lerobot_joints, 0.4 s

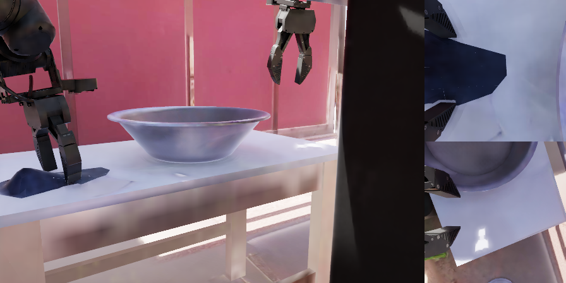R joints -11 -77 30 -123 -134 27 -68, 352 -331 188, 20 -6 -98, -27 -96 1, 54. L joints -33 47 -64 -95 -2 51 -49, 378 222 -10, 2 -14 -99, -97 -24 1, 108. Camera -354 305 201, 85 -49 -18, -50 -87 0
{"right_j1.pos": -11.3, "right_j2.pos": -76.8, "right_j3.pos": 30.1, "right_j4.pos": -123.4, "right_j5.pos": -134.2, "right_j6.pos": 27.2, "right_j7.pos": -68.2, "right_grip.pos": 50, "left_j1.pos": -33.3, "left_j2.pos": 46.8, "left_j3.pos": -63.7, "left_j4.pos": -94.6, "left_j5.pos": -2.2, "left_j6.pos": 50.5, "left_j7.pos": -49.4, "left_grip.pos": 100}

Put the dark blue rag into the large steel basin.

{"right_j1.pos": -11.3, "right_j2.pos": -76.8, "right_j3.pos": 30.1, "right_j4.pos": -123.4, "right_j5.pos": -134.2, "right_j6.pos": 27.2, "right_j7.pos": -68.2, "right_grip.pos": 50, "left_j1.pos": -32.6, "left_j2.pos": 47.7, "left_j3.pos": -63.1, "left_j4.pos": -96.4, "left_j5.pos": -2.0, "left_j6.pos": 51.6, "left_j7.pos": -48.8, "left_grip.pos": 76}
